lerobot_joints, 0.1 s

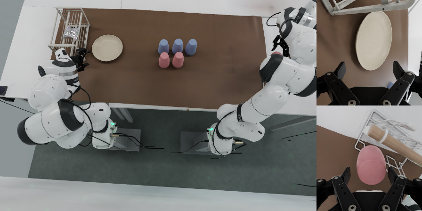R joints -34 15 3 -100 -6 102 41, 482 -721 148, -23 2 -97, -91 -36 20, 77. L joints 9 -35 10 -167 -71 147 19, 407 500 125, 67 -35 -65, 58 -29 76, 87. Camera -222 12 1168, 30 1 -95, 5 -100 0
{"right_j1.pos": -34.3, "right_j2.pos": 14.6, "right_j3.pos": 3.3, "right_j4.pos": -99.6, "right_j5.pos": -5.9, "right_j6.pos": 101.9, "right_j7.pos": 41.0, "right_grip.pos": 88, "left_j1.pos": 9.2, "left_j2.pos": -35.3, "left_j3.pos": 10.5, "left_j4.pos": -167.3, "left_j5.pos": -71.2, "left_j6.pos": 147.4, "left_j7.pos": 19.1, "left_grip.pos": 99}

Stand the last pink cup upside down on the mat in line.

{"right_j1.pos": -34.4, "right_j2.pos": 14.1, "right_j3.pos": 3.2, "right_j4.pos": -100.9, "right_j5.pos": -6.0, "right_j6.pos": 102.8, "right_j7.pos": 41.3, "right_grip.pos": 89, "left_j1.pos": 9.2, "left_j2.pos": -35.3, "left_j3.pos": 10.5, "left_j4.pos": -167.3, "left_j5.pos": -71.2, "left_j6.pos": 147.4, "left_j7.pos": 19.1, "left_grip.pos": 100}
